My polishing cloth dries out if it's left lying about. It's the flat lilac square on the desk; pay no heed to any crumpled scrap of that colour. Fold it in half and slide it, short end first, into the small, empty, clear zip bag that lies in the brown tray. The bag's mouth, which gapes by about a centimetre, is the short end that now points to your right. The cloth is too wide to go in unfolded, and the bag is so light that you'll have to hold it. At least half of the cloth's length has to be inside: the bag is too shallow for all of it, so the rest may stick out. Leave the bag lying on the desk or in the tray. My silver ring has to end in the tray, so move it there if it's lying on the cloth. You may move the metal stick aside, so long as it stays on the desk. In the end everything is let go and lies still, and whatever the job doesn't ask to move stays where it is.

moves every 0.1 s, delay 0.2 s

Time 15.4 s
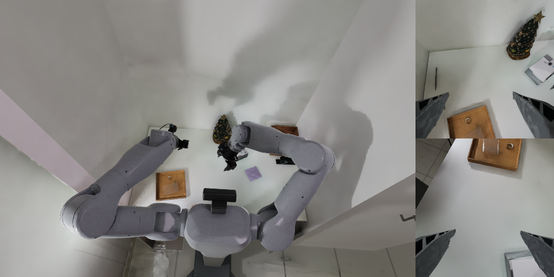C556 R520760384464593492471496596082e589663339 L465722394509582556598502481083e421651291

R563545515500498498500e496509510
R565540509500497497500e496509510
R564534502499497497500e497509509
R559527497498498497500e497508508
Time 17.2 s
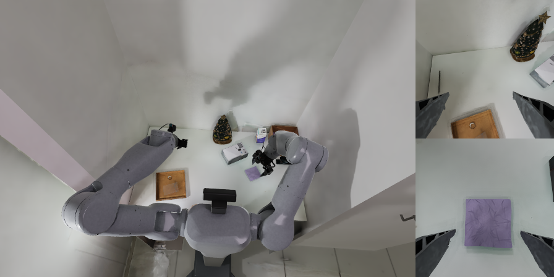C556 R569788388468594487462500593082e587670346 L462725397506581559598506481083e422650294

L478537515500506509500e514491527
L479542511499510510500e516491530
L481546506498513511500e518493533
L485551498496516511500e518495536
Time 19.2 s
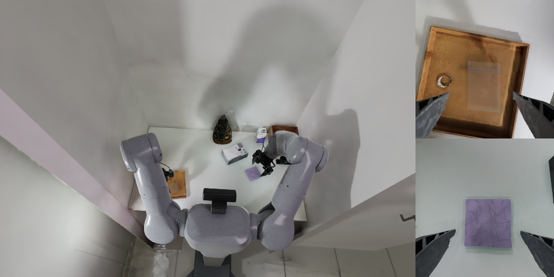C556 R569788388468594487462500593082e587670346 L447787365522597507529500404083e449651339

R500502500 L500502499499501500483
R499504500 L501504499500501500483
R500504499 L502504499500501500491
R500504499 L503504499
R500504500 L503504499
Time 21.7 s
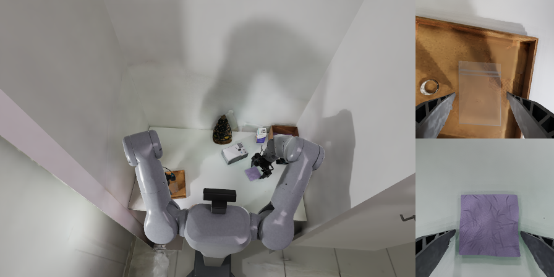C556 R569797388468594487463500593082e587674350 L448796364522597506528500404067e447656347

R500500500 L500500500
hold
hold
R499499499500500500484
R498497499500500500484
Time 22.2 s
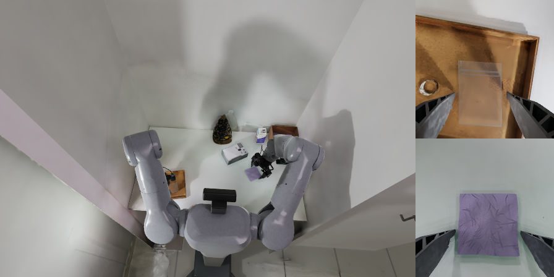C556 R569797388468594488463499593082e586675350 L448796364522597506528500404067e447657347

R496495498500500500490
R494494497500500500494
R492493496500500500495
R491493496
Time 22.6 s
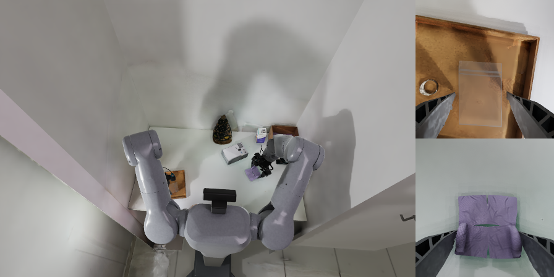C556 R568796388468594488463499593071e586674349 L448796364522597506528500404067e447657347

R494495498
R498498499
hold
hold
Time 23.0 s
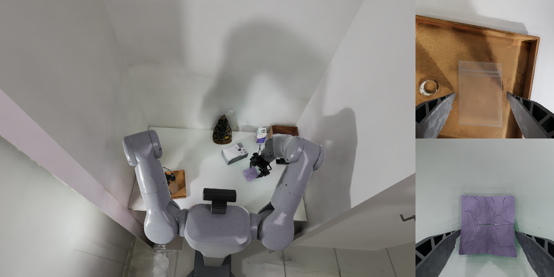C556 R566794387468594488463499593068e585672348 L448796364522597506528500404067e447657347

hold
R496495498500500500467
R492491496500500500467
R492492496500500500475
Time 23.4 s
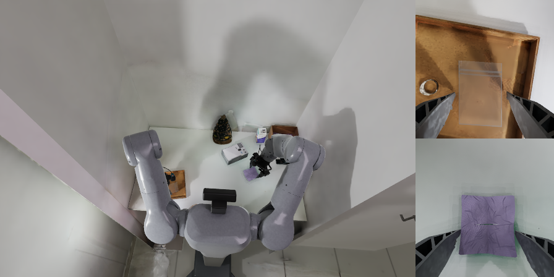C556 R565793387467594488463499593065e585671348 L448796364522597506528500404067e447657347

R494495495499500499490
R496498495499500500495
R498500496
R500501498
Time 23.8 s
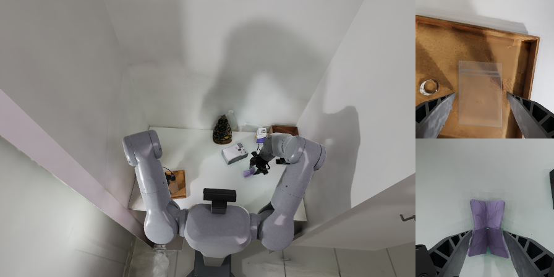C556 R563790386468594488463499593038e584669346 L448796364522597506528500404067e447657347

R500501498
R500501498
R500501498
R500501498
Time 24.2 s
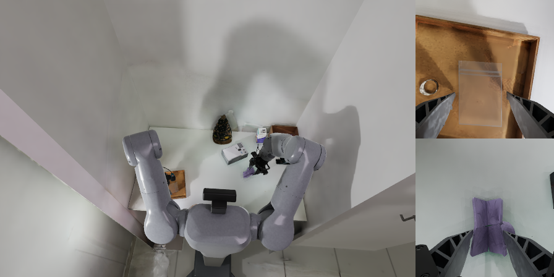C556 R562790386468594488463499593037e584668346 L448796364522597506528500404067e447657347

R501501498
R501501498
R500501499
R500500499500500500489
R501498499500500500489
R501498498499500500492
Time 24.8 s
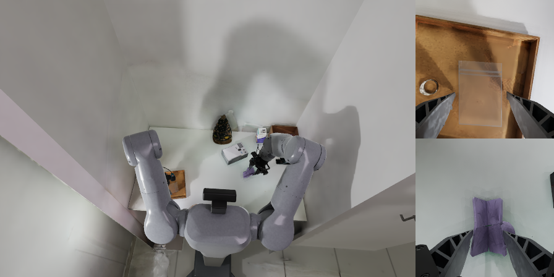C556 R562789386468594488463499593035e584668346 L448796364522597506528500404066e447657347

hold
hold
hold
hold
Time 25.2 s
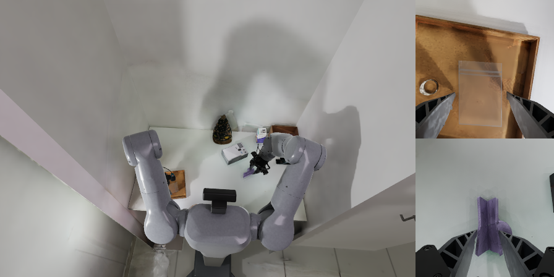C556 R562789386468594488463499593027e584668346 L448796364522597506528500404066e447657347

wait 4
R501500497 L500500500500500500478
R503500495 L500500500500500500478
R503500493 L500500500500500500487
R503500493 L500500500500500500491
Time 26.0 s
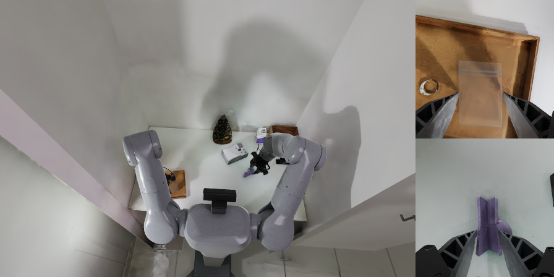C556 R562789385467594487463500593027e584668346 L448796364522597506528500404056e447657347

R503500493 L500500500500500500491
R503500494 L500500500500500500491
R502500496
R502500496
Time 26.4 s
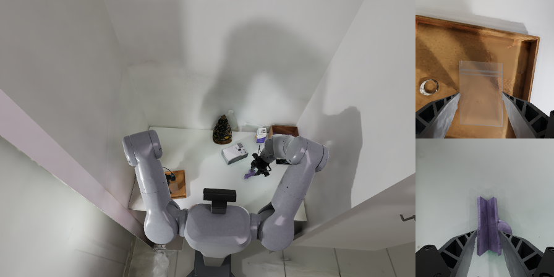C556 R563789383467594487463500593027e585667345 L448796364522597506528500404054e447657347

R502499496
R503499495
R502499496
R502499496
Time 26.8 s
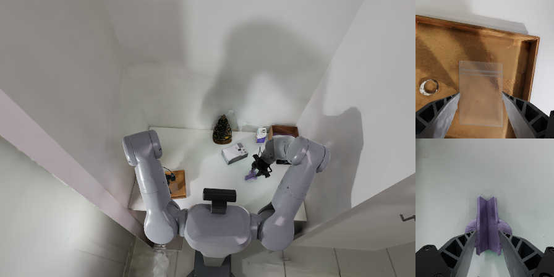C556 R564789381467594487463500593027e586666344 L448796364522597506528500404054e447657347

R502498496
R502498497
R501498497
R500498498
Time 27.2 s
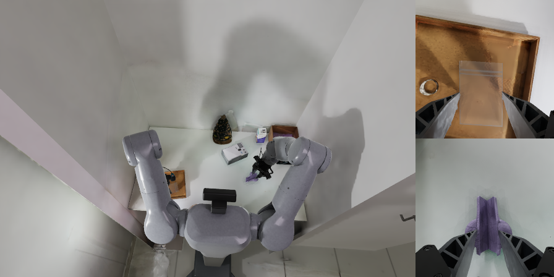C556 R565789379468594487463500593027e586665343 L448796364522597506528500404054e447657347

hold
R500498502
R500498502
R499498502
